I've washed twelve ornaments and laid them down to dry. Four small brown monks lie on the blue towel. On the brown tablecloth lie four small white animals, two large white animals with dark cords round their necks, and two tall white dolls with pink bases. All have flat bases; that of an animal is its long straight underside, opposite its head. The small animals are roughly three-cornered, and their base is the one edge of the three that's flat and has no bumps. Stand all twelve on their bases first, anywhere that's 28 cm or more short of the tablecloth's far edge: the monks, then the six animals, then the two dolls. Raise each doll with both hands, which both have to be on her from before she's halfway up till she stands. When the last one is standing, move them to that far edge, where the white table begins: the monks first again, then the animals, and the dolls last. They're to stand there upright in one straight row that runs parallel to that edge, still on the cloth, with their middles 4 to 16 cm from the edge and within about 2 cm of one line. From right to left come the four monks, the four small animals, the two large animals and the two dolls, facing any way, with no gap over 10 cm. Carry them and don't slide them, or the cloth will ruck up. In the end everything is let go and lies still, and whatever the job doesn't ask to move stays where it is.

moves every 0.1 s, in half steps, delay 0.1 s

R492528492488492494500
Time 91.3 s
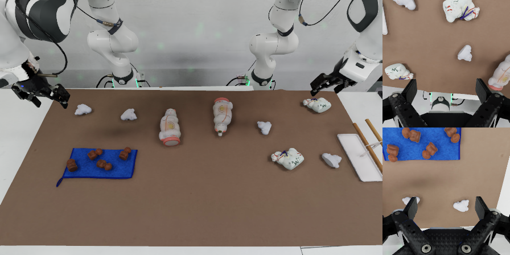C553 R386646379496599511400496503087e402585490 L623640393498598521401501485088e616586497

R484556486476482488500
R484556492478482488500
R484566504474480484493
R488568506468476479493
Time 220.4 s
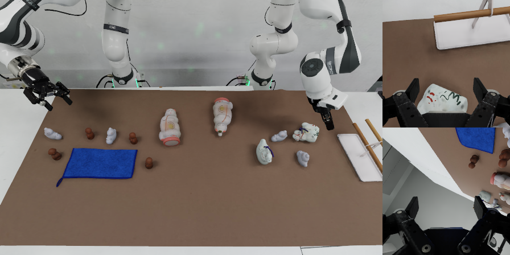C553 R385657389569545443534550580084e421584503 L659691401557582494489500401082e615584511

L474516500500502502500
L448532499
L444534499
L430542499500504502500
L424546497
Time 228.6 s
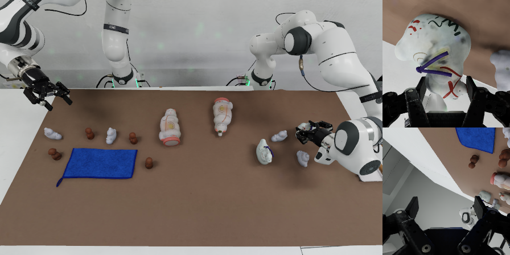C553 R385657389569545443534550580084e421584503 L635701405487549586412533467063e624618448

L520512500
L520518500
L520522500
L520522500
L520522500
L520522500
L520522500
L520522500
L520522500
L520522500
L520522500
R526514508496494504500 L520514500502504498519
R552528515492488508500 L520504500502504498519
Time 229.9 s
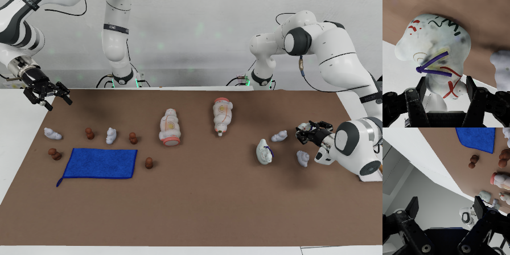C553 R385658389569545443533550580084e421584503 L635701405487549586412533467063e624618447

R564534517490484510500 L520500500502504498519
R578540519488482510500 L520498500502504498513
R582540519484482510500 L520498500
R586540519482482510500 L518496502
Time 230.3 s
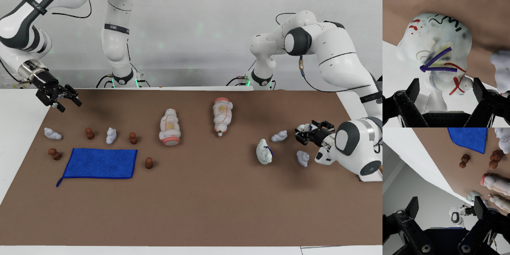C553 R394663392572546448524553581084e424585504 L636700405487549586412533467081e624618447

R566528513484486508500 L518498502
R566528511484486508500 L518488496
R570528511482484508500 L520478488
R582532513482482508500 L520468482
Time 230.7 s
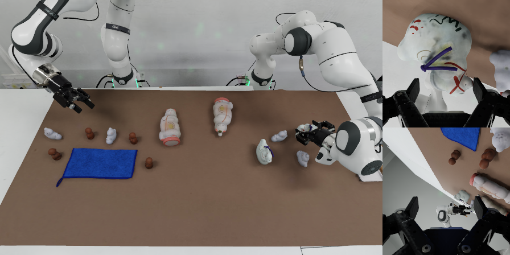C553 R405669396575547453514559580084e428586506 L636700404487550586412533467081e624619447

R566526509484486506500e512502524 L520474484504504498500
R570522511484486506500e514504528 L516470478504504498500
R574520511480484508500 L514462472504504500500
R584520513478482508500 L511454466504504500500
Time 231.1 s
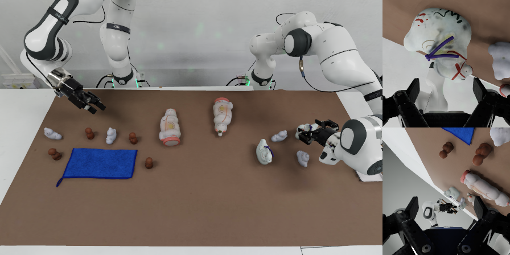C553 R416674399578546458504564577084e431587508 L636694402487551585411533467081e624620447

R566516509482486508500 L513464470
R570512511482484508500 L486472480502506502500
R576508511480482510500 L460480489500510504500
R590508514478480510500 L436478499498512508500
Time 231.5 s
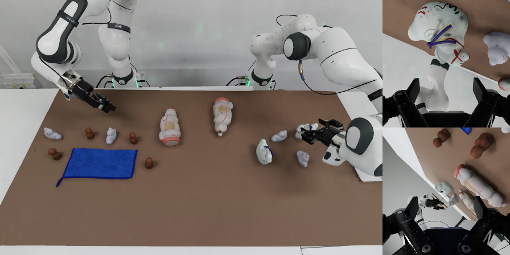C553 R426677402581546463494569572084e433588512 L634688397488551585410531468081e624622445

R572504511482484508500 L444480503498510506500
R574502513480484506500e515508538 L436480511496508506500
R576498515478482506500e511508540 L430484521494508506500
R588498517476478506500 L420488527492510508500
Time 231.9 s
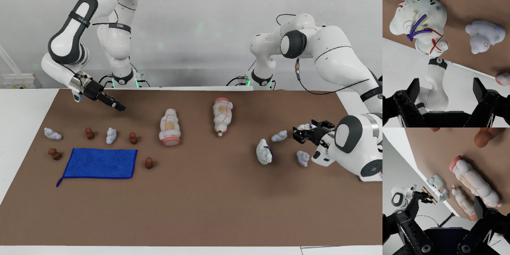C553 R437678405583546468484574565084e436589516 L624687396491553584407526474081e620621446

R572498511480484506500 L436492529494508506500
R574498511480484506500 L433492533494508506500
R578498513478482506500 L427496533492508506500
R588498517476478504500 L417498535492508508500
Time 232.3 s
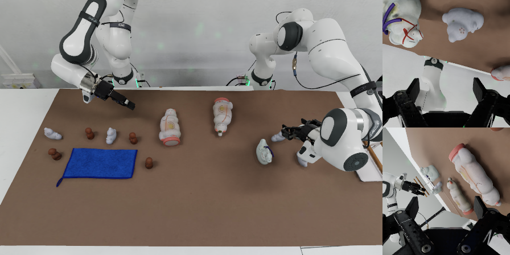C553 R448678408585545473476579556084e438590520 L613685397493556582405520478081e616616449

R572498513480484504500 L435498531494506504500
R576496513480482502500 L433498533494508504500
R580496515478482502500e495504530 L429498531492508504500
R590496518476478502500 L417500533490510506500
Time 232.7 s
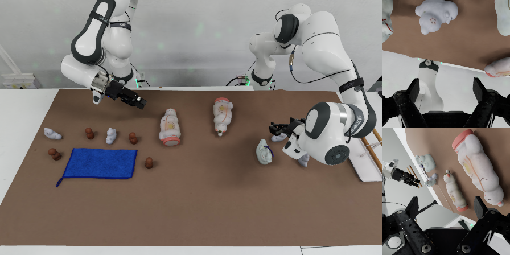C553 R459678411587545479468583546084e439591523 L601685399495559580402515483081e613611453

R574496513480484502500 L436498529492508504500
R578496513478482502500 L433500531492508504500
R582492511476480500500 L431502531492508504500
R594492514474478500500 L421504531492510506500
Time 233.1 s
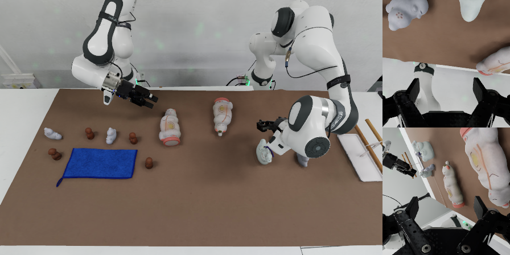C553 R470679415588544485463586535084e439592526 L589686401498563578401509489081e609608456

R578490507480484500500 L440504529494508504500
R582490507480482500500 L438510527494508504505
R586486509478480498500e482492504 L434518527492508504505
R598486512476478498500e480490498 L424524527492510504505
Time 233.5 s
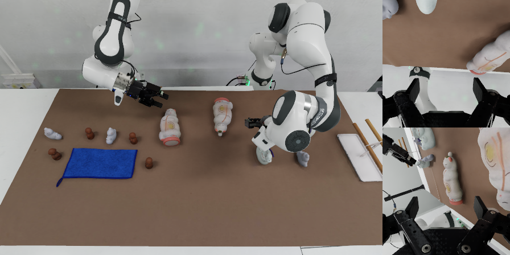C553 R480679418589544490459588523084e439592528 L577687403500566575400505495084e606606458

R582486507480482496500 L442520527494508502500
R586490507480480494500 L444528527494506502500
R590494508480480492500 L444536525494506502500
R600496510478476490500 L438546525494506504500
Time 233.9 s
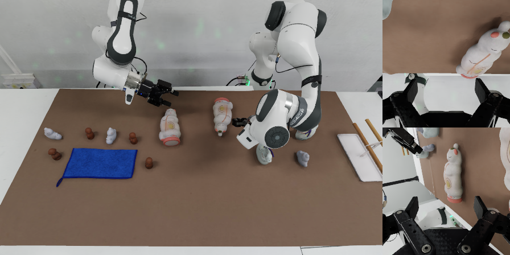C553 R491679422589545495456589509084e439593530 L566691405502569573400501501086e603606459

R586494505484480490500 L452536523496506502500
R590500506482480488500 L472524520
R596506506480478486500 L492512512
R604514508480474484500e448462405 L502506506
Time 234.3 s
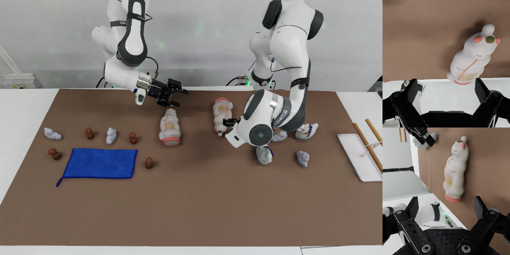C553 R501681425589546500455589496084e439592529 L559696407503570571400499505086e600606459

R606524508480474482500e438458379 L504504504
R602528504480474480500 L504504504
R596526498482476476500 L504504506
R580508491488482476500 L504504506
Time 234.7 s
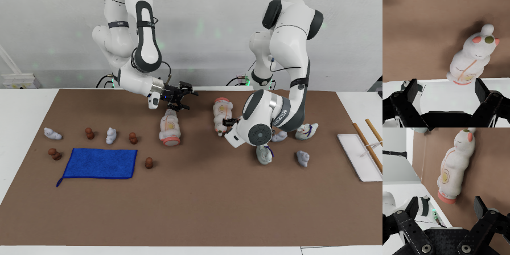C553 R512691429588547508455587479084e437590520 L559696407503571571400499505086e600606460

R568492489490486474500 L504502504
R554472485494488474500 L504500504
R552472489492488476500
R550470491490488480500e515508468
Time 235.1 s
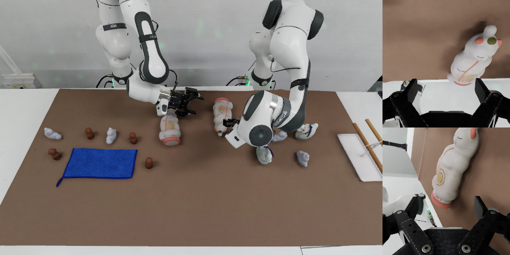C553 R519698430589544512461588473084e431587504 L559697408503570571400499505086e601606459

R548476493488488484500
R548484495488490488500
R546490493488492492500
R544494489488492494500
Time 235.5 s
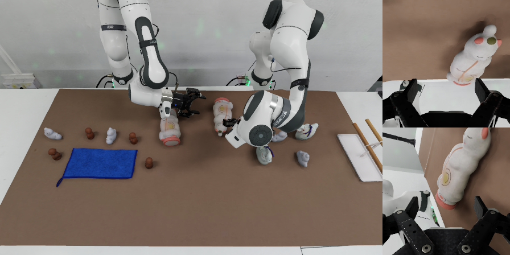C553 R522698431591539516467589469084e433588501 L559697408503570571400500504086e601606460

R542492487488494492500
R542490485488494492500
R542488485488494490500
R538482485490496490500
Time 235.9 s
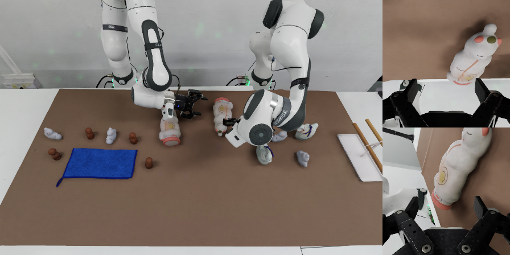C553 R524701432590539518468589466084e439591502 L559696408503570571400500504086e601606460

R536476483490498490500
R532470483492498492500
R532466483492498490500
R532464485492498490500
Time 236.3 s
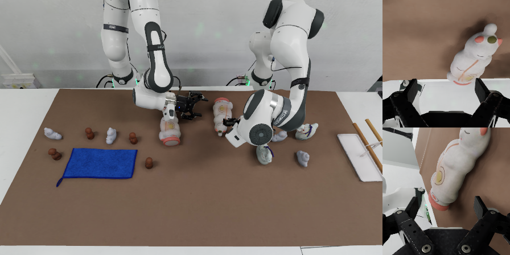C553 R525703432590540518468588465084e442592502 L559696408503570571400500504086e601606460

R530466485494498490500
R526472486494498492500
R516482490496500496500
R508494496
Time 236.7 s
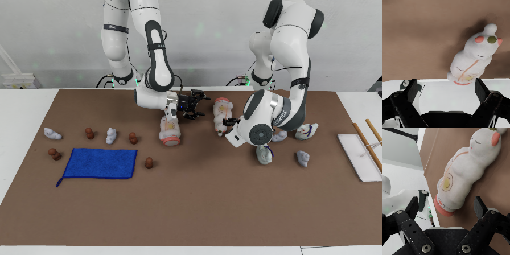C553 R528699430591537518472588463084e443592502 L559696408503570571400500504086e601606460

hold
hold
hold
hold
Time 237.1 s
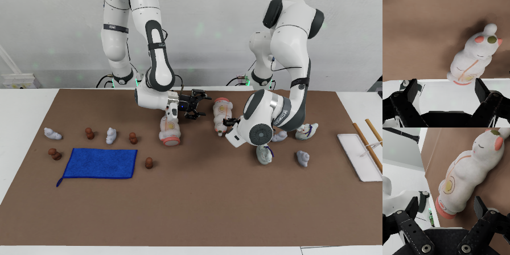C553 R529698430592536517472588462084e443593502 L559696408503570571400500504086e601606460

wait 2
L476516498
L454530497
L430546497
L414558499
L416556497
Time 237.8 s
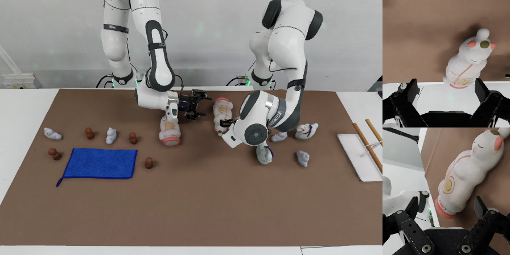C553 R529699430591537517472588462084e443593502 L555700408503572570400500505086e600607459

L426562501504500500500
L436566505
L454562511
L468556515
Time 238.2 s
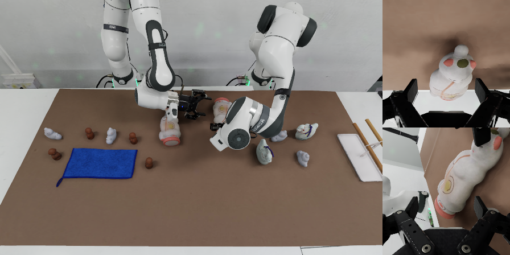C553 R529699430591537517472588462084e443593503 L546709410505572570400501506086e596611456

L478546518
L484538520
R498496498 L486530518
R500496498 L486524518
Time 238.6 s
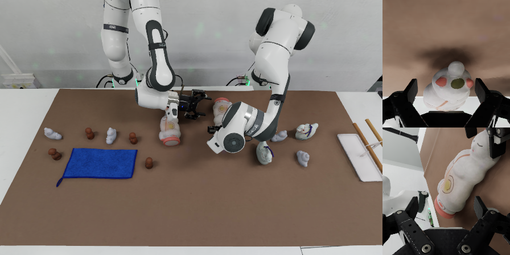C553 R529699430591537517472588462084e443593503 L544716411505571570400501506086e595613455

R500496498 L486514514
L484508510
L484504506
L484502506
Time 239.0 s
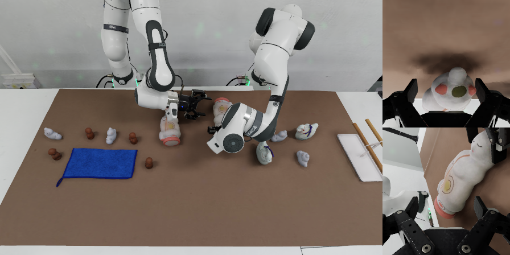C553 R529699430591537517472588462084e443593503 L545718413505571570400502506086e595613455

L484502506502498504460
L484502506502498504460
L486502506502500502460
L492502504502500502460
